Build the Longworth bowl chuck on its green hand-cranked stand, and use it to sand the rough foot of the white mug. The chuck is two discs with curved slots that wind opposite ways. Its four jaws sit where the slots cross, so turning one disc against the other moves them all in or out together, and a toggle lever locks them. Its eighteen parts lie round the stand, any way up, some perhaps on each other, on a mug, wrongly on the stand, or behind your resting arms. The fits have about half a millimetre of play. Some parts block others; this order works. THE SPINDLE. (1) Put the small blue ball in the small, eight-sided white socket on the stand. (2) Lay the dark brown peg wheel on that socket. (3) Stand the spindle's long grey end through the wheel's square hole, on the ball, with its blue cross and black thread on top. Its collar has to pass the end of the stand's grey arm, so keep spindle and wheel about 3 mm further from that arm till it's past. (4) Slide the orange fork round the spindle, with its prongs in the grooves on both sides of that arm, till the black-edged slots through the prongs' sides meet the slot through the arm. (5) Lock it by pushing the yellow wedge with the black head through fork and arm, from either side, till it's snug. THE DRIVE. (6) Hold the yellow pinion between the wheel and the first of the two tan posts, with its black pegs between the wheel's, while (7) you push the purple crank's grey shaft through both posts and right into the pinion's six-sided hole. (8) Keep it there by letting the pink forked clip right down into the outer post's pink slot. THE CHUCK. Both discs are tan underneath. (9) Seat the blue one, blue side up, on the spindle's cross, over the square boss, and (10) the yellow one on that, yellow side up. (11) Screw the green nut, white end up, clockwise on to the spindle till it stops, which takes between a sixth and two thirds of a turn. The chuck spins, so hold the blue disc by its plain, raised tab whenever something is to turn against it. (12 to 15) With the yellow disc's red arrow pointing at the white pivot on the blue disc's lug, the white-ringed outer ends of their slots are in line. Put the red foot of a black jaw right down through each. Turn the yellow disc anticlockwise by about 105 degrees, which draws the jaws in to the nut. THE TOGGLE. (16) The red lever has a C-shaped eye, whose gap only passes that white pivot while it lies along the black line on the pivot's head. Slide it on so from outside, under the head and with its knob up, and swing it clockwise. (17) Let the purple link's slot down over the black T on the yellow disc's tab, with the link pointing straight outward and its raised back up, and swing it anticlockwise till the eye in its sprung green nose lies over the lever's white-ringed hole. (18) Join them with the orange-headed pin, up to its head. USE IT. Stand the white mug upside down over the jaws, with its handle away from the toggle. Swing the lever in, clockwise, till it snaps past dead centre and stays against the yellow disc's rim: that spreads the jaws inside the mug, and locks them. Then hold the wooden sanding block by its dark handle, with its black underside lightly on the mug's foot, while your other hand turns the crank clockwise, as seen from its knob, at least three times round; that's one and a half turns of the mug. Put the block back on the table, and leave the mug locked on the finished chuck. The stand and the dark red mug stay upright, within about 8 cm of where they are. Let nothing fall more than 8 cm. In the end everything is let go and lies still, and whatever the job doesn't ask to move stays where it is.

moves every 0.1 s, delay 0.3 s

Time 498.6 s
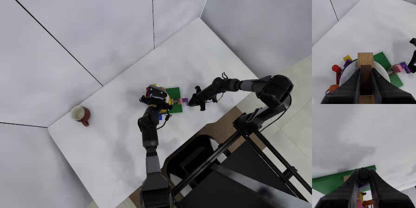C579 R553746302451584476511478403017 L508705308522572566595500468016

R486481516505502505490 L500500499
R485480518506502505504
R485479520506503505500
R484479523506503506490
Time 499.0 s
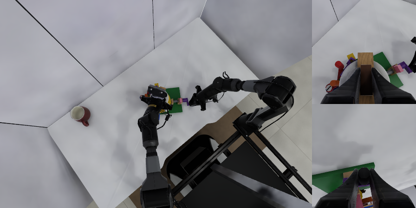C579 R553743303451584476511479403017 L508705308522572566595500468016

R484479525507504506490 L500499500
R484479527507504506504
R485480530508504505500
R486481531508504505490
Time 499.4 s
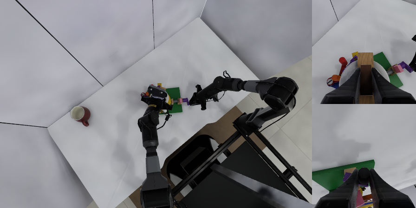C579 R553742303451584476511479403017 L508705308522572566595500468016

R487482531507504504490
R487484530507505504504 L500500500
R490488527506504503500
R493491524505502502490
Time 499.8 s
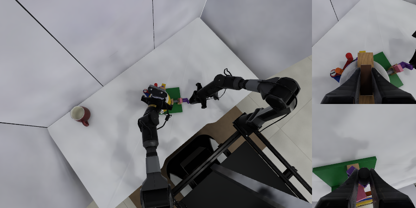C579 R552739306451584476512479403017 L508705308522572566595500468016

R495494524503501501490
R496496521502501500504 L499500500
R496496514
R496496510501501501490
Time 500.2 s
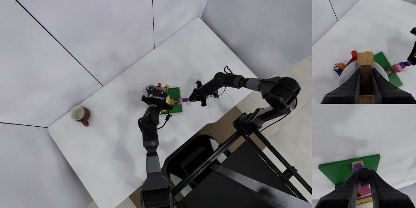C579 R552738310451584478511482402017 L508705308522572566595500468016

R496496510
R496495510502502501504 L500501500
R496496510
R496496510502501501490
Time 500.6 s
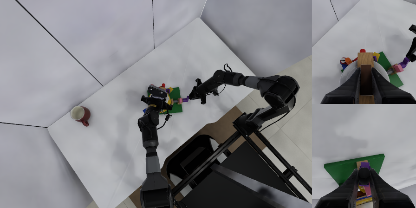C579 R552738311451584478511481403017 L508705308522572566595500468016

R496496510 L501501500
R496496509502501501490 L500502500
R496496509503501501490
R496496508503501502504
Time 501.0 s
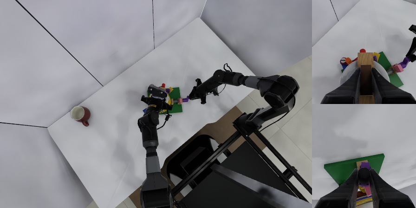C579 R552738311452584476511479403017 L508705308522572566595500468016

R497497506502501502490
R497497505502501502494 L501502500
R497497504502501501494 L500502500
R498497503501501501494 L500502500
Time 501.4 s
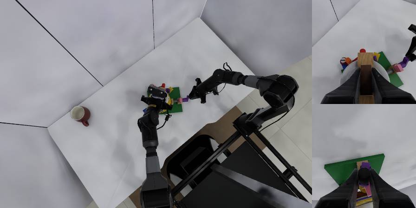C579 R552738312452585477511480403017 L508705308522572566595500468016

R498497503 L500502500
R498497503
R498497503
R498497503
R497497507502502501490
R497498511503503501490
R496498514503504502490
R496498516503505502490
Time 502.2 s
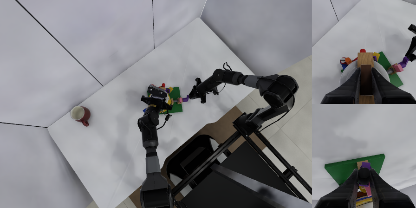C579 R552739312452585477512481403017 L508705308522572566595500468016

R496499519504505502490
R496499521504507501490
R496499521504508501490
R498502519502507501490 L500500499
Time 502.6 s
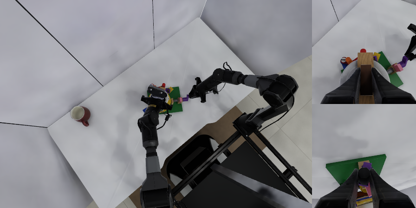C579 R552739313452585478513482402017 L508705308522571566595500469016

R499506516501506500490
R501509514500506499490
R502510512499507498490 L500499500
R503512508498506498490
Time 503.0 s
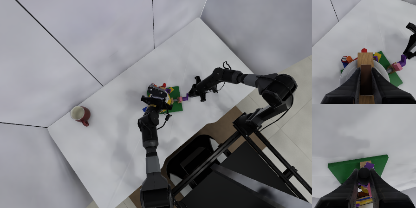C579 R552739315452585479515484402017 L508705308522571566595500469016

R504514505498505497490 L500498499
R505516502497505497490 L501498500
R506517500496504496490 L501498500
R507518497496504496490 L501498499
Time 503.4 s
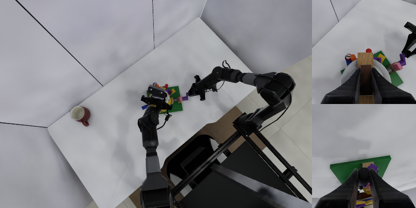C579 R551741316452585479515484402017 L508705308522572566595501468016

R508520493495503495490 L501497499
R509521490494503495490 L501497500
R509522487494502495490 L501496500
R510523484493502494490 L500496500
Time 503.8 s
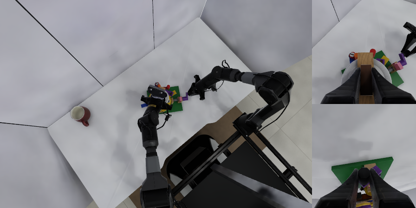C579 R551742317452585479514484402017 L508705308522572566595501468016

R511523480492501494490 L500496501
R512524477491501494490 L500496501
R513525474491500494490 L500496501
R513525471490499493490 L499496501
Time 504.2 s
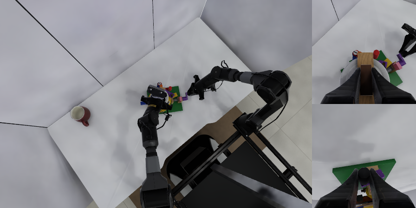C579 R551744318451585479514485402017 L508705307522572566595499469016

R513525468489499493490 L499497501
R514525466489499493490 L499497501
R515525464488498493490 L500497501
R515524461488497493490 L499497501
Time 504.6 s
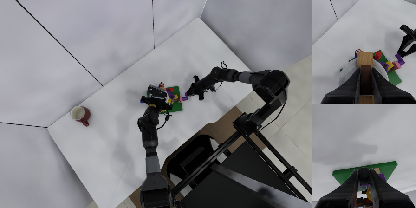C579 R551746318451585480514485402017 L508705307523572565595499468016

R515523459488497493504 L499498501
R515522456487497493500 L499498501
R515522453486496493490 L500498501
R514519451486496494490
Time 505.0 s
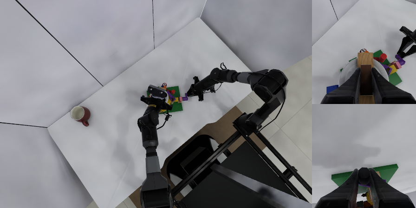C579 R551748317451585480514485402017 L508705307522572565595499468016

R514517449486496494504
R513514447486495495500 L500499501
R512512447485495496490 L500500501
R510508448485496497490
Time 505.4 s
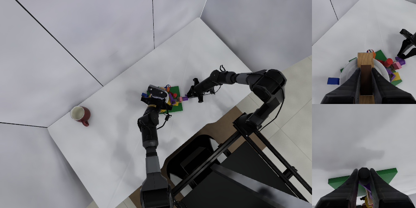C579 R551750315452585481513486402017 L508705307522572565595499468016

R508503449486496497504
R506499452487496498500 L499501501
R505497457489497499490
R502495463490497500490 L500501500
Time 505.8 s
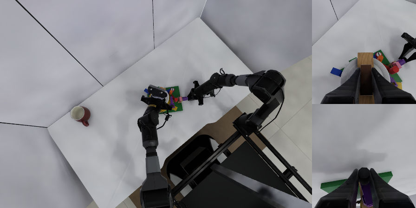C579 R552751310452585479514484402017 L508705307522572565595500468016

R501493468491498500490 L500502500
R499491472492498500490 L500503500
R498490474493499501490 L500502500
R496489478493499501504 L500502500
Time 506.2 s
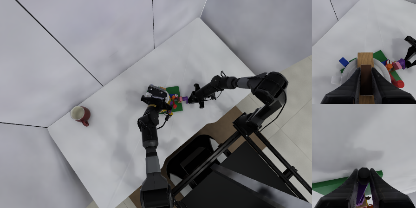C579 R552750307452585478514483402017 L508705307522572566595500468016

R495488481494500502500 L500502500
R494487484494501502490 L500503499
R493486486495501502490 L500503499
R492486490495502502490 L500503499
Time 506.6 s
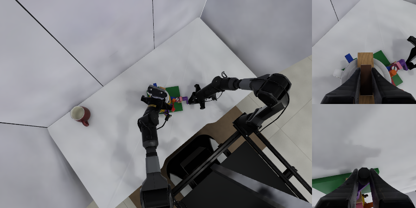C579 R553748306452585479514484402017 L508705308522572566595500468016

R491485493496502503490 L501503499
R490485496497503503490 L502503499
R489484498497503503490 L502503499
R489484501498504503490 L502503499
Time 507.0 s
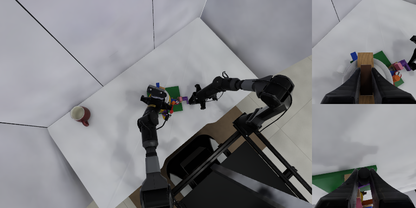C579 R553745305451585479514484402017 L507705308522571567595501469016

R488483503498504503504 L502503499
R487483505499505504500 L502503499
R486482507500505504490 L502502499
R486483509500505504490 L502502498
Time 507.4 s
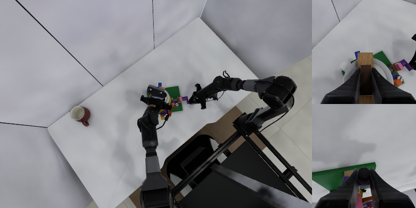C579 R553743305451585479514484402017 L507705308521571567595501469016

R486483511500506504490 L502502499
R485483513500506504504 L502502499
R485483514501506504500 L501501499
R486485515501507504490 L501500499
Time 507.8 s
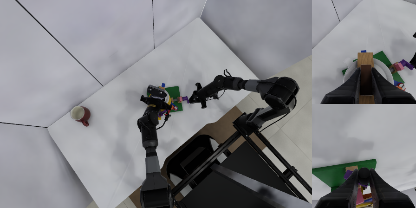C579 R553741306451585479514484402017 L507705308521571567595501469016

R487488514500507503490
R488489512499507503504 L500499499
R489489510498507503500
R490490511498507502490 L500498500
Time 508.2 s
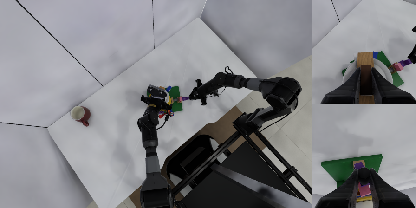C579 R552738311449585483514489402016 L507705308522571567595500469016

R491491514498507502490
R492491517499508502504 L500498500
R493492518499508501500 L500498500
R495495517498508501490 L500498500
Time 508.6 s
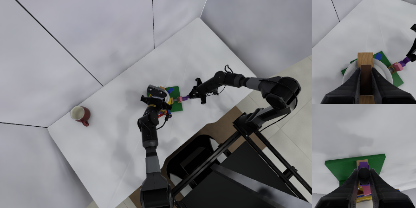C579 R551738313450585483514488402016 L507705308522571567595500469016

R497498516498508500490 L500498500
R499501515497508500504 L499497500
R500502515498508499500 L499497500
R501505513497507499490 L499498500
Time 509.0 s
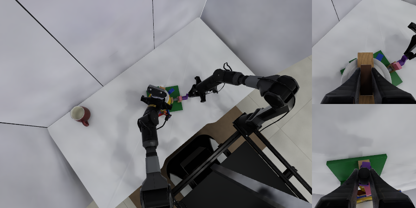C579 R551738315451585481515488402016 L508705308522572566595499469016

R503508510497507498490 L498497501
R504510508497507497504 L498497501
R505512506497506497500 L498498501
R506515503496505497490 L498498500
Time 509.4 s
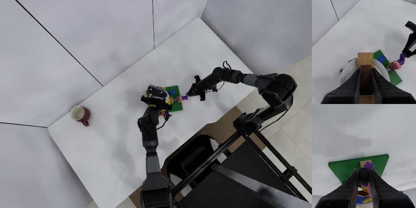C579 R551739316451585480515486402016 L508705308522572566595499468016

R507517500495505496490 L498498501
R508518496495504496504 L498498501
R508519493494503495500 L499499501
R509521489493503495490 L499498501
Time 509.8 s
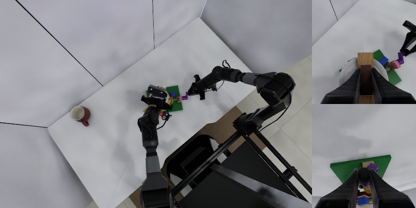C579 R551740317451585480515485402016 L508705307523572565595499468016

R510522486493502494490 L499499501
R511523483492502494504
R512524480491501494500
R512524476490501494490
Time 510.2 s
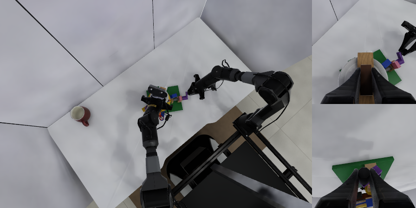C579 R551742318451585480515486402016 L508705307523572565595499468016

R512525473490500494490
R512525470490499494504 L500500500
R513525468489499493500
R513523469489500493490 L499501500
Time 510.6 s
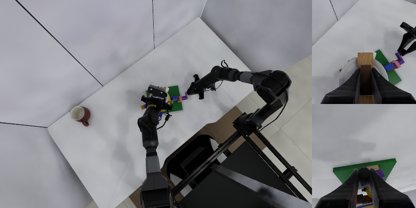C579 R550744319450585481515486402016 L508705307523572565595499468016

R510521468490500495490
R507521467491501496504 L500501500
R505521467491502497500
R505519467490502496500
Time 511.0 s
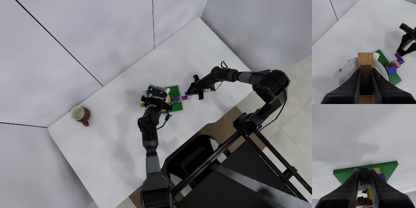C579 R550745319450585482515487402016 L508705307522572565595500468016

R506517467488502496490 L500501500
R506516467487502495490 L500501500
R506515467486502495504
R506515467486502495500
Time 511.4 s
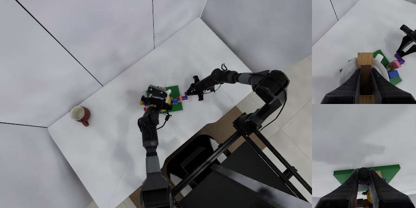C579 R550747319449585485515492401016 L508705307522572566595500468016

R506514467486502495490
R506514467486502495490
R506514467486502495504
R506514467486502495500
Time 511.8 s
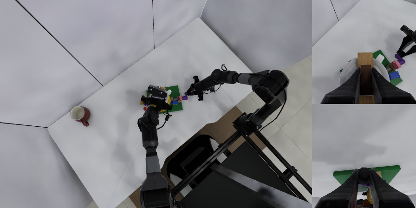C579 R550747319449585485515492401016 L508705308522572566595500468016

R506514467486501495490 L500498500
R506514467486501495490 L500495500
R506514467486502495504 L499489497500499500490
R506514467486502495500 L498484494501498500490
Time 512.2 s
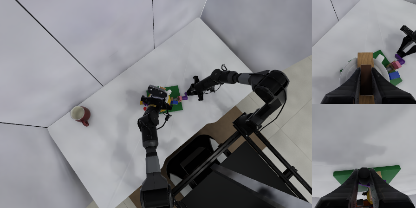C579 R550747319449585485515492401016 L508705308522572566595500468016

R506514467486502495500 L493481486503494500490
R506514467486501495490 L490481479505491500490
R506514467486501495490 L482485468507485500490
R506514468486502495504 L476488461509480500490
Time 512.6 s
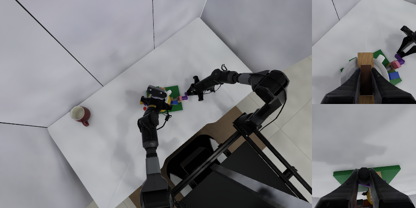C579 R550747319449585485515492401016 L507703306521572566596499471016

R506513468487501495500 L471499452510475500490
R505511470488501496500 L469507448511473499490
R505510471488501496490 L469520449510474499490
R505509471488501496490 L471529452508476499490
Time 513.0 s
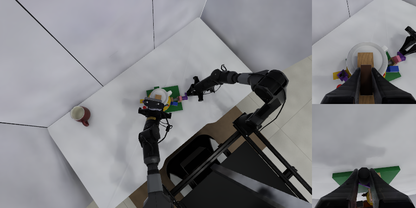C579 R551748318449585485514491401016 L502702292508568573599499490016

R505509471488501496504 L475538458505478499490
R505509471488501497500 L477544462503480499490
R505509471488501497490 L480549468500482499490
R505509471488500496490 L484554472498485499490
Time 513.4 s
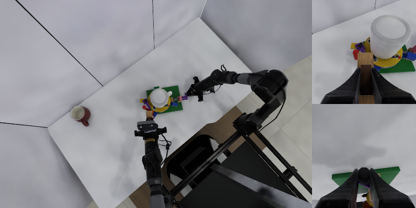C579 R551748318449585485514491401016 L493714274488565575598499517016

R505509471488500496504 L489557478494488499490
R505509471488501496500 L492556481493491499490
R505509471488501496490 L495542489495494500490
R505509471488501496490 L499530495497497500490
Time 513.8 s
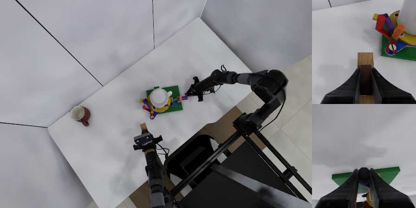C579 R551748318449585485514491401016 L486736261473570566592499539016

R505509471488500496504 L501514501
R505509471488500496500 L502505503
R505509471488501496490 L502500504
R505509471488501496490 L503499504
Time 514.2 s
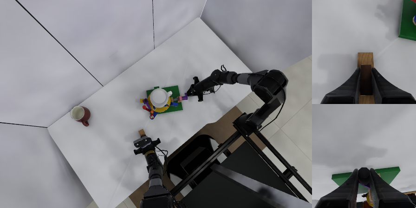C579 R551748318449585485514491401016 L485746257470573561590501544016

R505509471488500496504 L503500504
R505509471488500496500 L502500504
R505509471488500497490 L502499503
R505509471488500496490 L501499503
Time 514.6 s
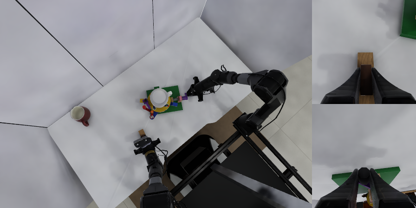C579 R551748318449585485514491401016 L485746257470573561590501544016

R505509471488500496504 L501499502
R505509471488500497500 L501499502
R505509471488500497490
R505509471488500496490
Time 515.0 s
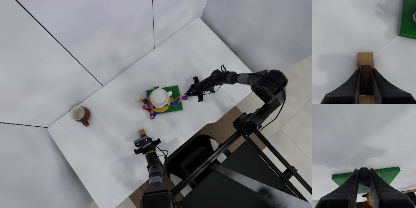C579 R551748318449585485514491401016 L485746258470573562591501542016

R505509471488500496504
R505508472488500497500
R505508472488500497490
R507508474488500497490 L499502501
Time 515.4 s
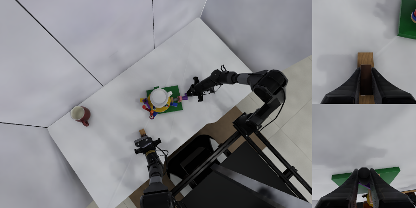C579 R551749318449585485514490401017 L486746258471573562591501542016

R509507476488500497504 L499504501
R510507478488500497533 L499508500
R511506479488500497532 L499510500
R512506481490499496520 L499509500
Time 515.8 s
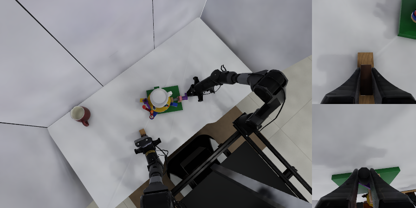C579 R550748318449585484513489401022 L486747258470573562591501542016

R513505486493499496500 L499508499
R517499489495498496500 L499505499
R520493491496497497500 L499503498
R525483493496497497500 L499502498
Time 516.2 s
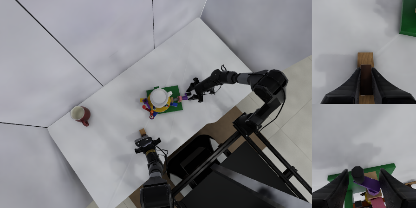C579 R551748316449584480511483402047 L486749258470573562591501542016

R528478494495497497500 L499502497
R524485491495497496500 L499502497
R522487491495496496500 L499502497
R521487492496497496500 L500501497
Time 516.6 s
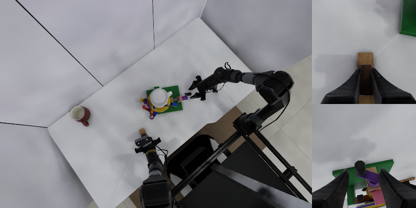C579 R555741318448583481510484402047 L485750259470572563591501542016

R521487493496497497500 L500501497
R520489493496497497500 L500501497
R516495491496497497500 L500501497
R514497491496497496500 L500501497
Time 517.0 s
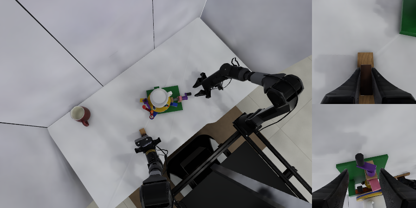C579 R559735319448583480511483402047 L486750259470572563591501542016

R513499491496497496500 L500501498
R514499491496497496500 L500501498
R514499491496497497500
R514499491496498497500
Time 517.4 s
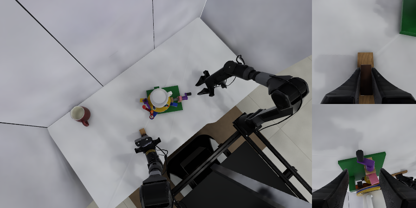C579 R561731320448583479511483402047 L485750259470572563591501542016

R513498491496498497500
R512500491496498496500
R510503490496497496500
R510506490496497496500
